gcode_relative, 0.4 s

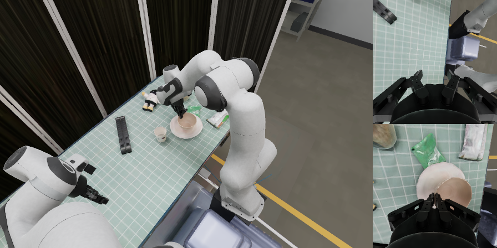R 496 -394 83, -18 1 -98, -98 1 19, 4. L 349 205 273, -24 -21 -95, -94 -17 28, 70. Camera -57 167 1049, 40 -45 -80, -75 -67 0

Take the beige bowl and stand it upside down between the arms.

T1 G91 G1 X0.5 Y-0.3 Z31.4 A0.0 B0.0 C0.0 S0.2
T2 G91 G1 X0.0 Y0.0 Z0.0 A0.0 B0.0 C0.0 S70.0
